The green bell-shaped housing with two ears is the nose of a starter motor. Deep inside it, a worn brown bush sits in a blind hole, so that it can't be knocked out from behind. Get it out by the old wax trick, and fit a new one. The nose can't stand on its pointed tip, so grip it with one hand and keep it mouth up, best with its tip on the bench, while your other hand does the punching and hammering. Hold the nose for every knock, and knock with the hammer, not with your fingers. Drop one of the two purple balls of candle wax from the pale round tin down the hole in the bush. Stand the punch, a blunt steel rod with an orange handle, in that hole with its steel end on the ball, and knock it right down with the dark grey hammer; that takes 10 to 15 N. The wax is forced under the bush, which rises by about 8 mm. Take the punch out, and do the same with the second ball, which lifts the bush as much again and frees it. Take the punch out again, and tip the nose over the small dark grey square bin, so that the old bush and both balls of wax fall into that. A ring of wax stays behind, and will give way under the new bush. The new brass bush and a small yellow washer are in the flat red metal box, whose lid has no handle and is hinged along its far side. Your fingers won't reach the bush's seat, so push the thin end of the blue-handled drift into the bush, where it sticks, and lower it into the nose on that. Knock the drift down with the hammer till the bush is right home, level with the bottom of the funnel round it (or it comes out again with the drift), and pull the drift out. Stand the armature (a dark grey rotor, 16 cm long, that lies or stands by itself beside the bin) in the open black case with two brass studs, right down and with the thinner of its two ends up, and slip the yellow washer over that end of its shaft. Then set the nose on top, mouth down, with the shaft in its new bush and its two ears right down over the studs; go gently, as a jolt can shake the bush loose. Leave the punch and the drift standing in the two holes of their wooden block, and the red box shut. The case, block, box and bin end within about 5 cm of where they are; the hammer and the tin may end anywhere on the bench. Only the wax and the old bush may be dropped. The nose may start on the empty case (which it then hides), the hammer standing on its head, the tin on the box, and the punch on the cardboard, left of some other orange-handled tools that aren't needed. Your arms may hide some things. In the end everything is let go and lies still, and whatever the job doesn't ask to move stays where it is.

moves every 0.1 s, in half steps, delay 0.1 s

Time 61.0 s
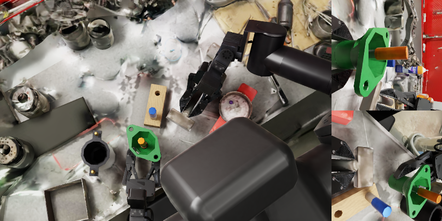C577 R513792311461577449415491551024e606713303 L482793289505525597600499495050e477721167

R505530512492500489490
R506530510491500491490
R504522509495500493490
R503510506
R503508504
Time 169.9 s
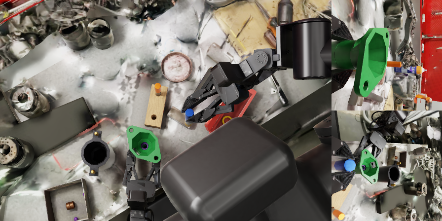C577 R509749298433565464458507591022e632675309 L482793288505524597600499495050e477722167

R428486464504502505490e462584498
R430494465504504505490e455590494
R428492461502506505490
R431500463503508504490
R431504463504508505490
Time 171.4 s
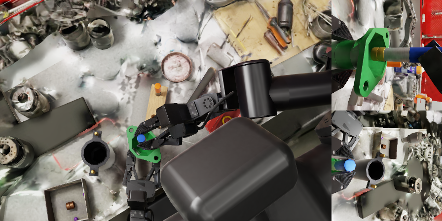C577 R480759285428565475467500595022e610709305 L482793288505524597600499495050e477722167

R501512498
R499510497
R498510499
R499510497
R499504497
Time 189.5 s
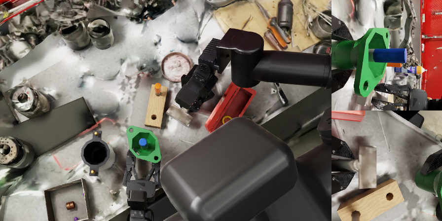C577 R514799316481594471416499555024e605708310 L482793288505524597600499495050e477722167

R507520499
R507518499
R509518500
R510518498
R510516498
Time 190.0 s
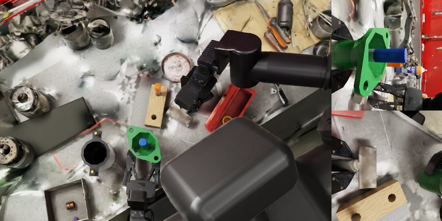C577 R513802316481594472416499555024e604709310 L482793288505524597600499495050e477722167

R508512498
R508508498
R508506498
R508506498
R508506498
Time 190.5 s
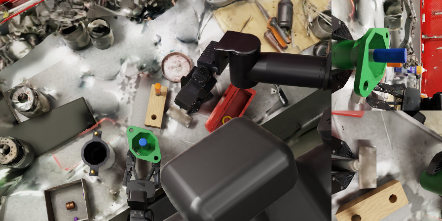C577 R514803316481594472416499555024e603709310 L482793288505524597600499495050e477722167

R508504498
R505502498
hold
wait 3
R502500501500500500521
R502500501500500500521
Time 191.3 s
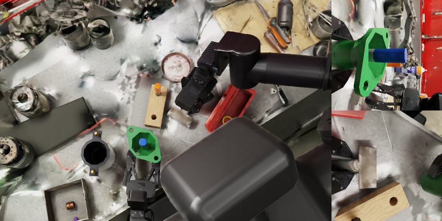C577 R514804316482594471416500554025e603709310 L482793288505524597600499495050e477722167

R502500501500500500518
R504502500499500497508
R503458499498502499500
R501416498
R483408484495514509500
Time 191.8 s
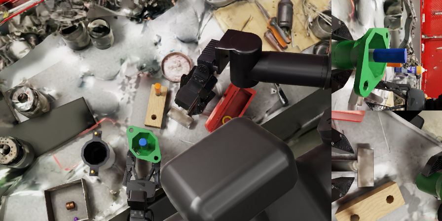C577 R514795315482594470416501554043e606708310 L482793288505524597600499495050e477722167

R467420464490524515500
R467434451487528516500
R465440450486528518500
R465448450484528517500
R467454451484528517500
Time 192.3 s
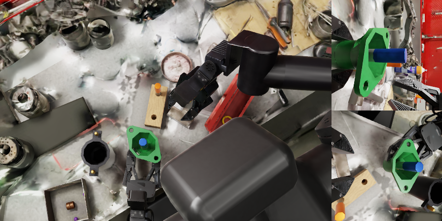C577 R503775305459586468432495574043e613707305 L482793288505524597600499495050e477722167

R465460450484528517500e516526449
R465464447484528517500e510532442
R463470446484528517500
R465474447484528517500
R463482446483528516500
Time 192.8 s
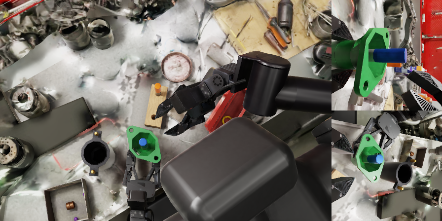C577 R493765294438573472454495589043e616713293 L482793288505524597600499495050e477722167

R466488445484526514500
R481496463489516508500
R484514475494508503500
R478526486496506503500
R479528480496504500500
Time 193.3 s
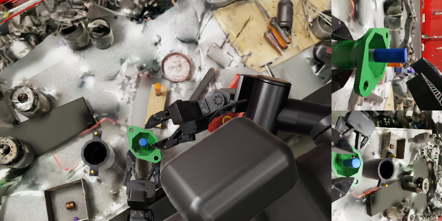C577 R485764287428565476467499594043e615718282 L482793288505524597600499495050e477722167

R489520487
R490518493
R490520497
R491518495
R494516494
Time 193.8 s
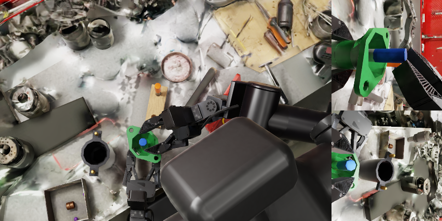C577 R482767285428565476468500595043e612720280 L482793288505524597600499495050e477722167

R493516496
R494516494
R493514496
R496514495
R499510497
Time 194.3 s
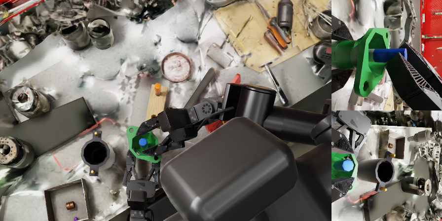C577 R480769284428565476468500595043e610721280 L482793288505524597600499495050e477722167

R501508498
R503506499
R503506499
R503508499
R503508499
R503508499
R503506499
R503506499
R503506499
R503506499
R501506498
R501504498
R501504498
R503504499
R503504499
R503504499
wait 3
R500502500500500500494
R500502500500500500494
R500502500500500500488
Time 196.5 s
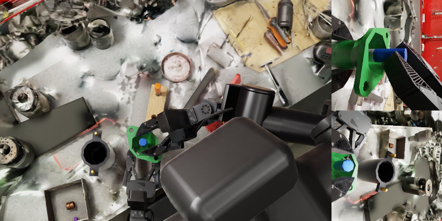C577 R480770284428565476468500595040e610722280 L482793288505524597600499495050e477722167

R500502500500500500488
R500502500500500500488
R500502500500500500488
R500500500500500500488
R501500498500500500488
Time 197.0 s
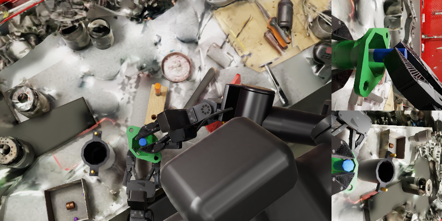C577 R480770284428565476468500595022e610722280 L482793288505524597600499495050e477722167

R501500498500500500488
R500500500498500499494
R500500500498500499494
R501486498500500500494
R501472498500500500504
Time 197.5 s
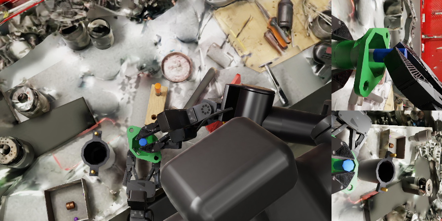C577 R480770284428566476468500595022e609722280 L483793288505524597600499495050e477722167

R498462499
R498462499 L496504498
R498458499 L496504498
R497456501
R496430500
